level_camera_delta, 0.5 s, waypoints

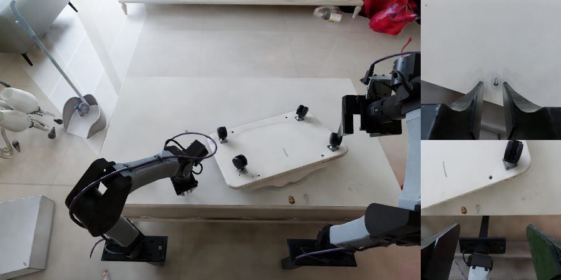R 414 546 380, 1 89 46, 100 0 -4, 87. L -98 831 313, -10 98 17, 90 2 43, 25. Camera 849, -1 84 54, 100 1 0

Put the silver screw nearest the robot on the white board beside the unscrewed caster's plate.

L502505503501500499499
